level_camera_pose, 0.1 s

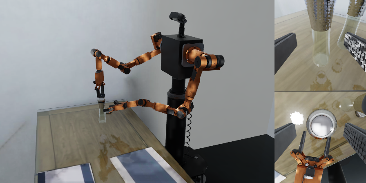R -284 726 1903, 0 100 -1, 26 1 97, 72. L -240 829 1882, -83 34 44, 47 1 88, 73. Camera 956, 0 34 94, 100 0 0
R429682726500600499526501597072 L440707721417534544547501588073

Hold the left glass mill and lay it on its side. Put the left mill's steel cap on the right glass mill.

R429685726501600500526500597072 L434709724417534544547501588073
